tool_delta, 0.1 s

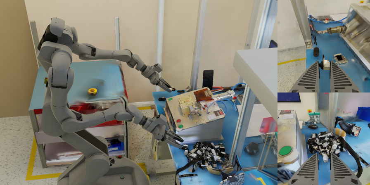R 236 1249 1317, 84 50 -19, -22 0 -98, 40. L 221 1262 1889, 76 64 -9, -12 0 -99, 34. Base. Camera 1324, 0 56 83, 100 0 0

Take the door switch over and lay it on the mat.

R498496505498506495502 L498499505500501500466 B500500500
